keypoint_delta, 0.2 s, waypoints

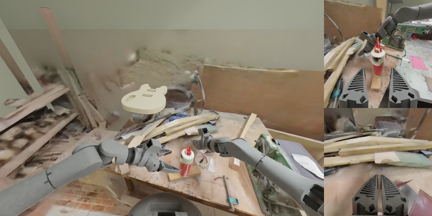R 234 691 603, -19 70 69, 96 0 28, 11. L 62 560 363, 78 57 27, 33 0 -94, 99. Base. Camera 740, 0 55 84, 100 0 0

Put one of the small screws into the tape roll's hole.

R501505507496501496505501499 L500500500502500496499500504 B500500500
